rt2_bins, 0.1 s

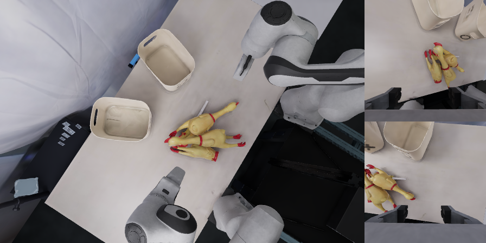R 325 -227 296, -4 3 -100, 12 -99 -3, 55. L 299 305 260, -11 -37 -92, 6 -93 36, 78. Camera 363 153 1092, 4 -8 -100, -84 -54 1

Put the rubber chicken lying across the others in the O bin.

0 128 138 123 129 129 133 72 125 129 117 115 132 128 0
